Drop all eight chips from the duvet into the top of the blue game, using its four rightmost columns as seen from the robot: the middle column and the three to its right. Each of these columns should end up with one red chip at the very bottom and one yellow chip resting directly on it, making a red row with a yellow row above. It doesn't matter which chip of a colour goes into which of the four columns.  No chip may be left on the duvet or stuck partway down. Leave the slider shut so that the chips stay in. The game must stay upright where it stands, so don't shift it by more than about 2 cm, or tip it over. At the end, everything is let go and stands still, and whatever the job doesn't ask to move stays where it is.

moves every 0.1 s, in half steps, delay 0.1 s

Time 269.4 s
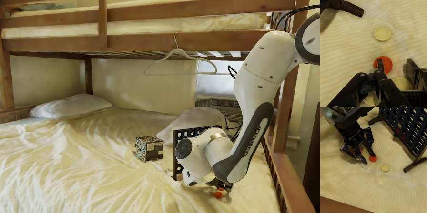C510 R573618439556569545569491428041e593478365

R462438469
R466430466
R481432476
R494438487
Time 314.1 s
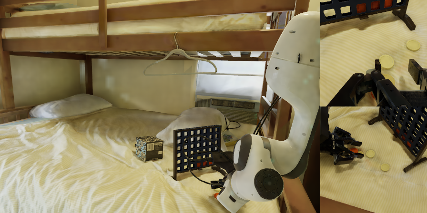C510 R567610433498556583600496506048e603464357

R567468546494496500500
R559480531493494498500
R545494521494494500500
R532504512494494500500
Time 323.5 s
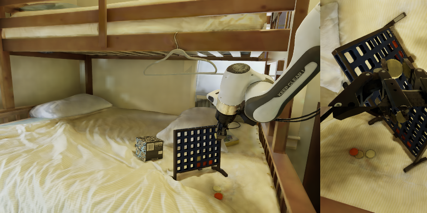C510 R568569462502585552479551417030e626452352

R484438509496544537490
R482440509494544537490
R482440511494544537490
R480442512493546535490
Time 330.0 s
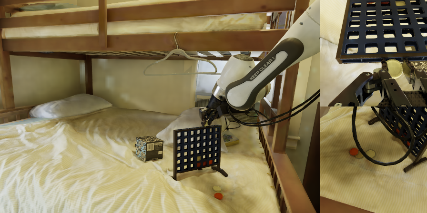C510 R556560475480584551408501462030e624455357

R499482502
R499478502
R499478502
R501482502
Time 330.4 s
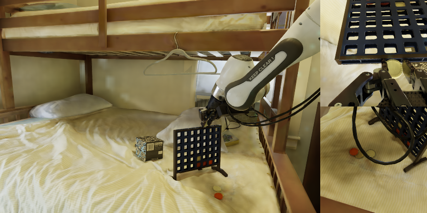C510 R556560475480584550408501462030e624455357

R504486499
R506492498
R508496498
R505498496
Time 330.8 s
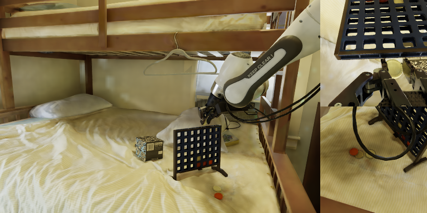C510 R555558476481585550407501462030e624455357

R505500496
R503502495
R501502496
R501502496
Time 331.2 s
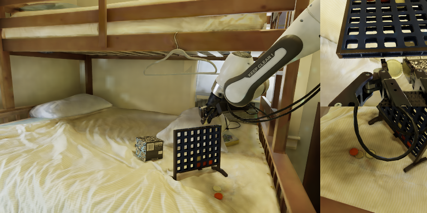C510 R556558476481585550408501462030e624455356

R501502496
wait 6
R500504500
R500508500
R500512500
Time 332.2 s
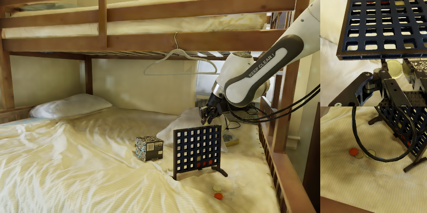C510 R556558475481585549408501462030e624455356

R499516502
R499518502
R497520505
R496516507
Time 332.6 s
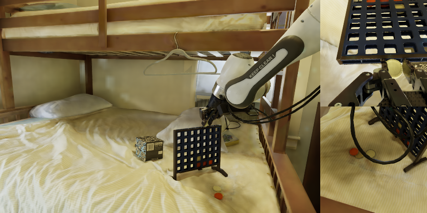C510 R556559474481585549408501461030e624455356

R496514507
R496514507
R496514507
R496514507
R496514509
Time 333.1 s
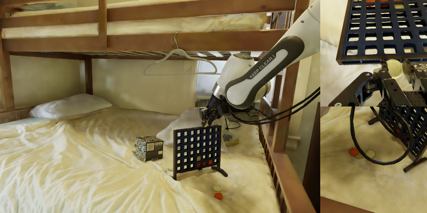C510 R556559474480585549408501461030e624455356

R496514509
R498514507
R497514505
R499514504
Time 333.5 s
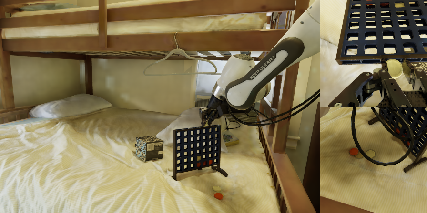C510 R556559475480584550408501461030e624455356

R499514502
R501514502
R501514502
R501514502
R501514502
R501514502
R501514502
R501514502
R499500502
R499486504
R499486504
R499486504
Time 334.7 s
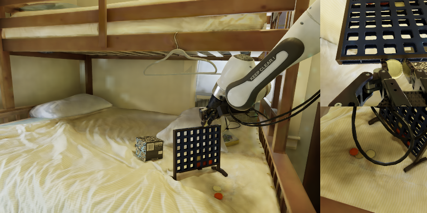C510 R556560475480584550408501461030e624455357

R497484505
R497480505
R497478505
R496484501
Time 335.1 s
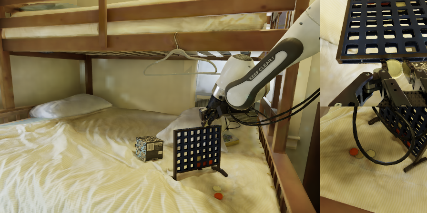C510 R556560476481584550408502462030e624455357

R497490497
R498494494
R500498494
R503498495
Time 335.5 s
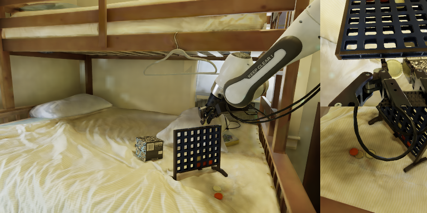C510 R555558476481584550407501462030e624455357

R505498496
R505498496
R505498496
R505498496
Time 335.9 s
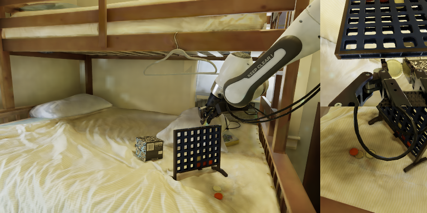C510 R555558476480585550408501462030e624455357

R505500496
R505502495
R503502495
hold
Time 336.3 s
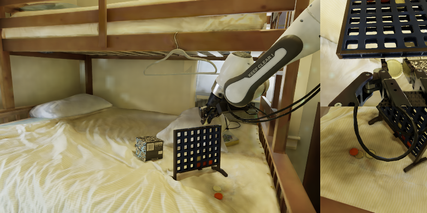C510 R556558476481585550408501462030e624455356

hold
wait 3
R498504501
R500508500
R498508501
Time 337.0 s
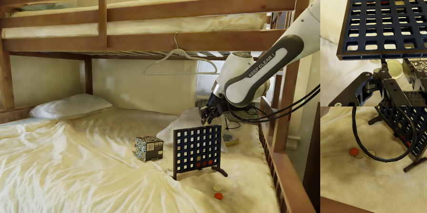C510 R556558475481585549408501462030e624455356

R499506502
R497504503
R497502505
R497502505
R497502505
R497502505
R497502505
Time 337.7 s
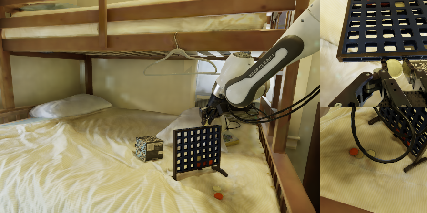C510 R556559475481585549408501462030e624455356

R497502505
R499502504
R499504502
R499504502
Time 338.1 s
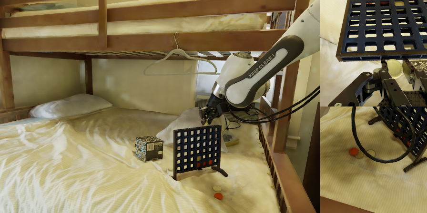C510 R556558475480585550408501461030e624455356

R499504502
R499502502
hold
hold
hold
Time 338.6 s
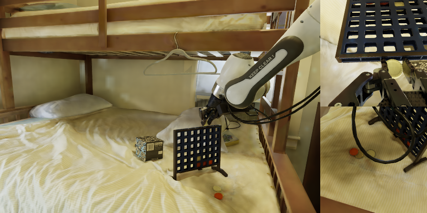C510 R556559475480585549408501461030e624455356

hold
R499494504
R499490504
R501494504
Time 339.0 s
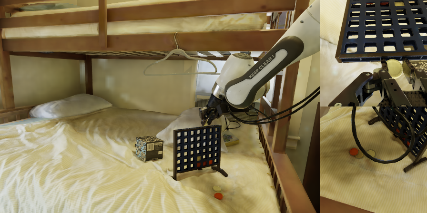C510 R556559475480585550408501461030e624455356

R501500504
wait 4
R501504502
R501510502
R500514500
R500518500
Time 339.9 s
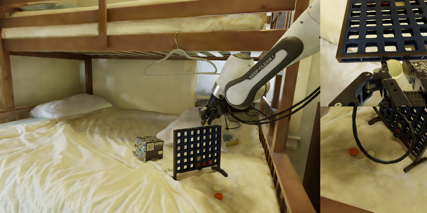C510 R556559475480585550408501462030e624455357

R500514500
R500508500
hold
hold
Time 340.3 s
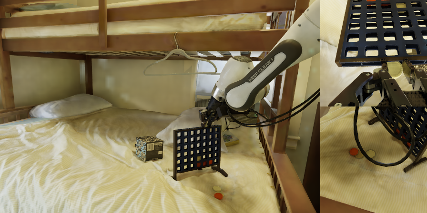C510 R556561476481585550408501462030e624456358

hold
hold
R499498498501500502518
R499498498501500502518
R499500498500500500518
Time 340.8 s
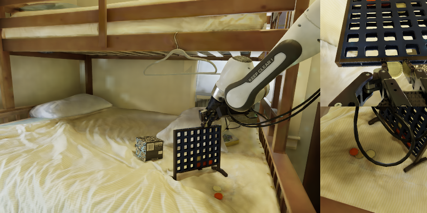C510 R556561476480584550408501462033e624456358

R501500496498500501511
R501502496
R501502496
R501502496
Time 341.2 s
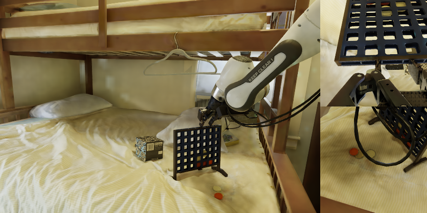C510 R556561476480584550408501462048e624456358

R501502496
hold
hold
hold
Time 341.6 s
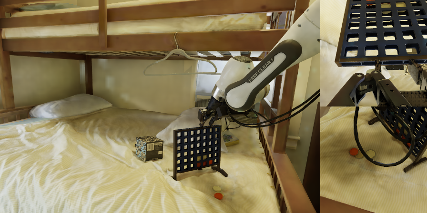C510 R556561476480584550407501462048e624456358

hold
R501482496490504501500
R503464495480510502500
R511450478470518504500
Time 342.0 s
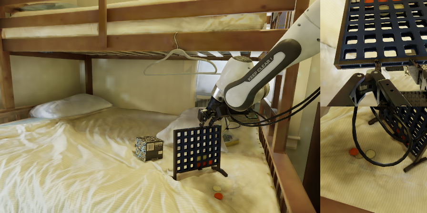C510 R556562475480586547407498464048e624456358

R515438463464524506500
R519458443460526507500
R524480431460528505500
R523508427458528506500
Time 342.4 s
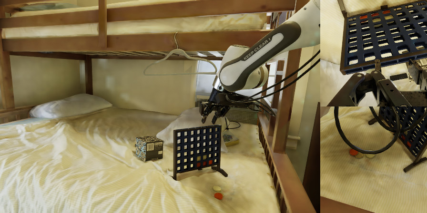C510 R557556471482592535404490474048e626454355

R524528429458530506500
R522540431456532506500
R522546436456534506500
R520550438456536506500
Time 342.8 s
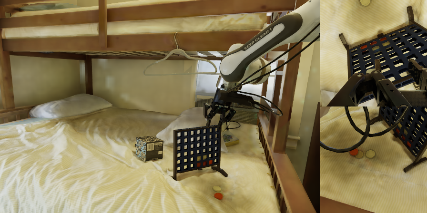C510 R561560458481597514402483492048e627453353

R517556443456536506500
R515562448456536506500
R513566451456536506500
R512570453455536504500
